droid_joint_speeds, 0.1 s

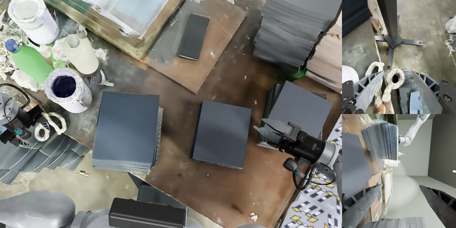R joints 28 13 -60 -101 -60 -52 -54, 310 -234 218, 34 94 0, 0 0 100, 82. L joints 69 8 -36 -100 -3 -38 -62, 209 414 45, -20 -27 -94, -79 61 -1, 64. Camera 109 -26 1010, 24 4 -97, 16 -99 0

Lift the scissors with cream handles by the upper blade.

[0.00, 0.00, 0.00, 0.00, 0.00, 0.00, 0.00, 0.00, 0.04, -0.07, 0.06, 0.00, 0.12, 0.06, 0.12, 0.23]
